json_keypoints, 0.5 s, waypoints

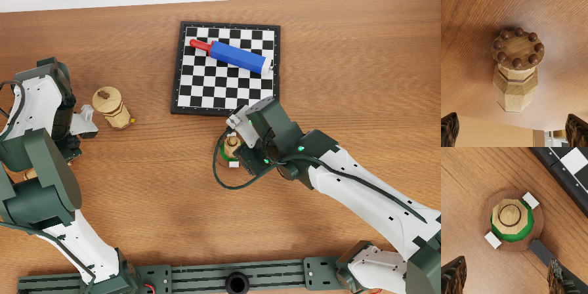R 274 -37 124, 37 34 -86, 68 -73 0, 58. L 296 418 85, -28 45 -85, -80 -59 -5, 78. Camera 8 26 895, 33 0 -94, -5 -100 -1
{"right": {"points": [230.0, -77.9, 227.3, 247.2, -8.0, 123.6, 300.8, -65.2, 123.5]}, "left": {"points": [330.0, 364.6, 186.4, 256.9, 389.4, 82.3, 335.6, 447.4, 86.8]}}

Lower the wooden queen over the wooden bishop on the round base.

{"right": {"points": [230.1, -78.0, 227.1, 247.1, -8.0, 123.4, 300.9, -65.5, 123.3]}, "left": {"points": [324.7, 373.7, 163.8, 245.8, 401.7, 64.9, 325.9, 457.8, 65.2]}}
